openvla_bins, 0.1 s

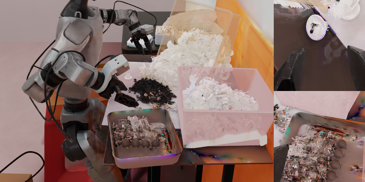R -20 13 1073, 74 35 57, 36 50 -79, 82. L 43 -177 1707, 46 89 4, -68 37 -63, 43. Camera 698, 0 -88 -48

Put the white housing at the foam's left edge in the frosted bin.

128 128 128 128 128 128 255 127 127 129 123 115 119 136
